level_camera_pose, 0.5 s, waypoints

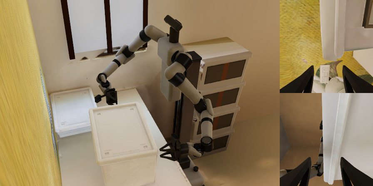R -154 1097 1498, 46 -1 -89, -1 100 -2, 44. L 114 1098 1060, -98 9 -15, 9 100 2, 44. Camera 1381, 0 56 83, 100 0 0
R462774624546499411499600498044 L529775515402509485509600502044

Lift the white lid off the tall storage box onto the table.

R465775620546499411499600499045 L522775514402509485509600502045
